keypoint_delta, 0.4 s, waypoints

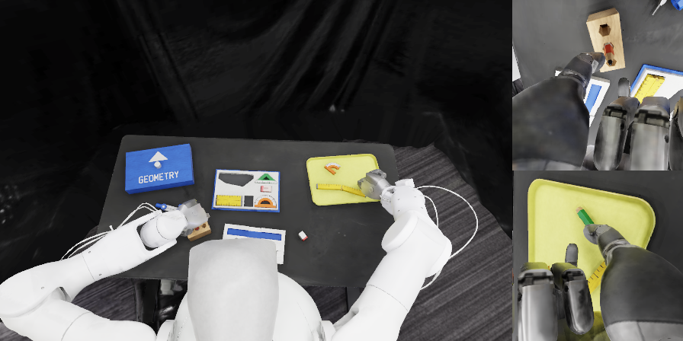R 456 1099 476, 37 68 64, 85 2 -52, 20, tips -43 -82 197, -41 -107 196, -22 -77 99, -3 -78 93, 16 -85 82. L -213 1041 290, -21 97 14, 59 1 81, 32, tips -49 72 198, -50 113 197, -28 75 100, -8 77 94, 9 86 86. Camera 1154, 0 90 43, 100 0 0

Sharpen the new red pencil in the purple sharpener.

R500500500496500502504500498t500500500i500500500m500500500 L499519498499500503494499495r500500500l500500500
